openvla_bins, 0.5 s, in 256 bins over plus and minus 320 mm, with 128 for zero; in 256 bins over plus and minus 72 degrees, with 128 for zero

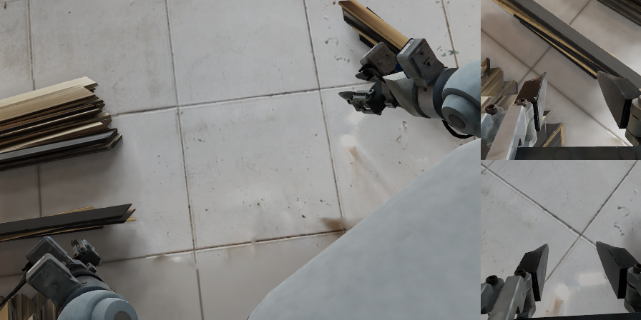R 197 -132 1063, -42 -16 89, 67 -72 19, 46. L -295 157 996, -41 -17 90, 68 -72 17, 46. Camera 1188, 0 -24 -97

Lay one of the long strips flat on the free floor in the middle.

149 112 138 116 141 123 114 119 123 133 121 133 108 114
